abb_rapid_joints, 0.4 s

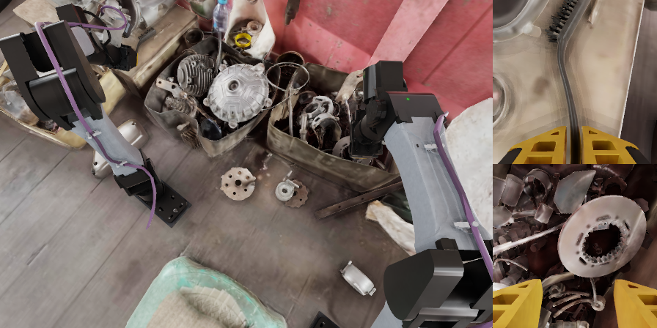R joints 37 120 112 -64 10 93, 398 -47 194, 35 4 -94, -79 -53 -32, 44. L joints 62 97 59 -19 28 33, 254 627 138, 64 20 -74, 34 -94 4, 6. Camera -9 -28 772, 30 24 -92, 62 -78 0
T_ROB_R: MoveAbsJ [36.7,119.8,111.7,-63.9,10.2,92.7], vmax, fine, tool0;
T_ROB_R: g_MoveTo 43.5;
T_ROB_L: MoveAbsJ [62.1,96.9,58.7,-19.3,28.3,32.9], vmax, fine, tool0;
T_ROB_L: g_MoveTo 6.4;

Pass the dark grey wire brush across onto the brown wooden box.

T_ROB_R: MoveAbsJ [36.7,119.8,112.1,-64.2,10.3,92.1], vmax, fine, tool0;
T_ROB_R: g_MoveTo 44.4;
T_ROB_L: MoveAbsJ [61.8,98.1,58.5,-15.9,29.4,34.4], vmax, fine, tool0;
T_ROB_L: g_MoveTo 34.1;
